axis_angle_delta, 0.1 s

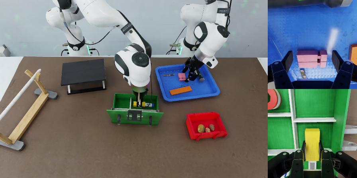R 521 19 24, -2 2 -100, -100 7 2, 26. L 320 306 16, 1 -30 -95, 100 1 1, 76. Camera 1034 -25 847, -60 1 -80, 1 100 1

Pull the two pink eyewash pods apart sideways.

right position: 0.0 -0.1 0.0; rotation: -0.76 0.04 0.65 0.3; gripper: 0.0
left position: 0.1 0.0 0.2; rotation: -0.49 -0.86 0.17 0.1; gripper: 7.6
